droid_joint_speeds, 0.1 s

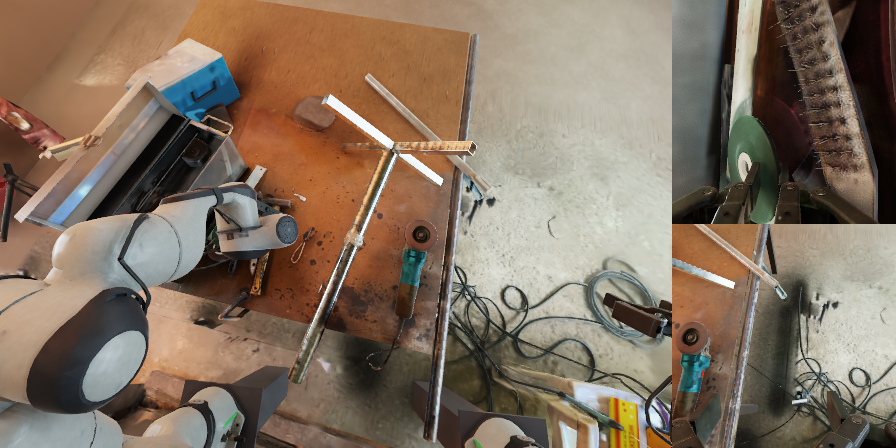R joints -6 -65 -8 -162 0 125 -9, 348 -445 413, 50 2 -87, -4 -100 -4, 88. L joints 0 29 -11 -129 71 129 -59, 515 424 30, 14 65 -75, -14 -74 -66, 20. Camera 266 43 934, 33 5 -94, 9 -100 -3

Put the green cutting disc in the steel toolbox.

[0.00, 0.00, 0.00, 0.00, 0.00, 0.00, 0.00, 0.00, -0.15, -0.06, 0.00, 0.00, 0.07, -0.37, -0.10, 1.00]
